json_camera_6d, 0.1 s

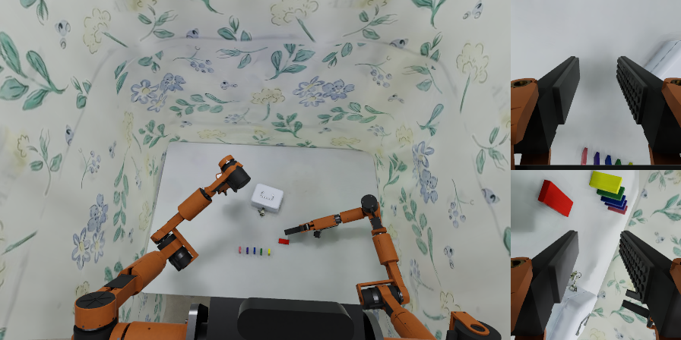R 136 246 1285, -91 30 29, -33 -11 -94, 36. L -100 84 1293, -4 33 94, 95 -28 13, 34. Camera 1327, 0 -45 -89
{"right": {"position": [0.136, 0.246, 1.285], "rotation": [0.249, 0.948, -0.199, -0.334, -0.109, -0.936], "gripper": 0.036}, "left": {"position": [-0.100, 0.084, 1.293], "rotation": [-0.307, -0.901, 0.306, 0.951, -0.278, 0.135], "gripper": 0.034}}

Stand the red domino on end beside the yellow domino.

{"right": {"position": [0.135, 0.249, 1.287], "rotation": [0.476, 0.877, 0.063, -0.384, 0.272, -0.883], "gripper": 0.038}, "left": {"position": [-0.101, 0.084, 1.293], "rotation": [-0.307, -0.901, 0.307, 0.951, -0.278, 0.135], "gripper": 0.035}}
